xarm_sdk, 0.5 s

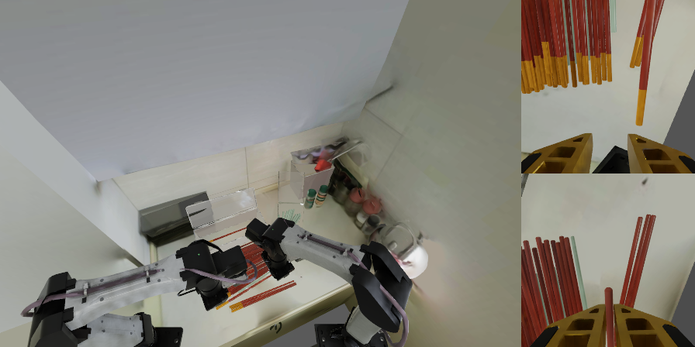R 180 -91 87, -4 -4 -100, -87 -49 6, 4. L 105 99 127, 1 2 -100, -87 -49 -2, 24. Camera -63 -41 840, 67 0 -74, -1 -100 -1
right.set_servo_cartesian([180.3, -90.8, 87.4, 176.6, -1.0, -60.7])
right.set_gripper_position(34)
left.set_servo_cartesian([104.6, 99.5, 126.5, -178.9, 0.9, -60.4])
left.set_gripper_position(214)

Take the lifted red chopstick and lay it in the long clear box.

right.set_servo_cartesian([191.3, -70.1, 104.8, 179.2, 0.0, -59.6])
right.set_gripper_position(0)
left.set_servo_cartesian([92.2, 99.4, 132.3, -179.5, 0.1, -59.8])
left.set_gripper_position(223)
